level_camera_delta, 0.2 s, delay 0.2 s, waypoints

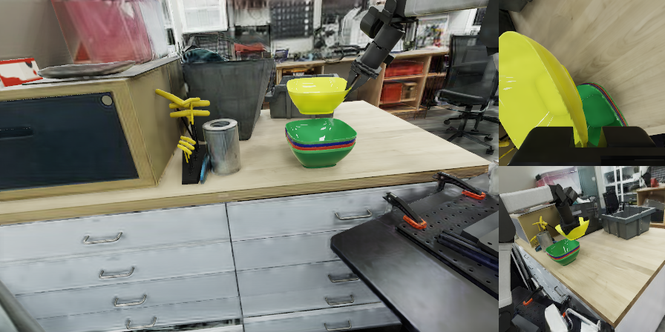R 279 178 747, -39 87 31, 72 50 -48, 4. Camera 387, -4 47 88, 100 8 0

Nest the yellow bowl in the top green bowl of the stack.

R506479408493480495496
